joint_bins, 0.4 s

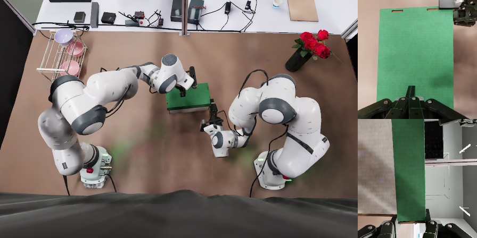R joints 38 37 31 -148 -125 78 81, 357 -174 87, 99 14 -7, 6 1 100, 40. L joints -65 22 13 -113 -17 145 41, 396 0 148, 3 -20 -98, -99 -15 0, 0. Camera -147 4 1219, 32 2 -95, 3 -100 -1

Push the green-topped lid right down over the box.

131 124 130 125 134 130 129 1 128 128 128 128 128 128 128 0
